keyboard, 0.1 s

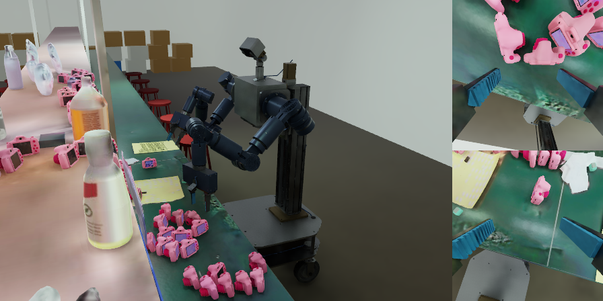R -295 706 2088, -43 85 -32, -59 0 81, 91. L -103 751 1423, 0 100 0, -69 0 72, 81. Base. Head 10 45. Camera 847, 0 34 94, 100 0 0

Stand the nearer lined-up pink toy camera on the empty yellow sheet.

L> x1 B 4 -2 0.0
